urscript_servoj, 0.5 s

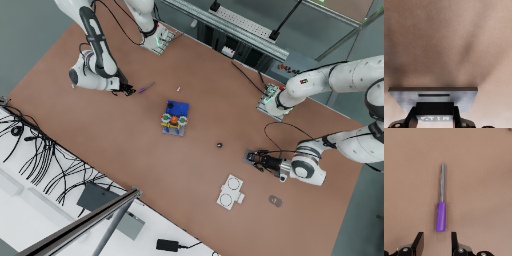R joints -14 17 27 -127 9 121 -151, 421 -379 81, -43 17 -89, 37 93 0, 36. L joints 46 23 -21 -142 -55 132 -25, 404 540 21, 10 -70 -70, 99 14 0, 44. Camera 594 201 971, -16 -10 -98, -51 86 -1
servoj([-0.2449, 0.3036, 0.4653, -2.2097, 0.1517, 2.1041, -2.6370]) # right
rq_move(153) # right
servoj([0.8000, 0.3953, -0.3746, -2.4852, -0.9582, 2.3053, -0.4349]) # left
rq_move(128) # left

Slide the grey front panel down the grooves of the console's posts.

rq_move(154) # right
servoj([0.7743, 0.2352, -0.3903, -2.4885, -0.9003, 2.2229, -0.5670]) # left
rq_move(244) # left
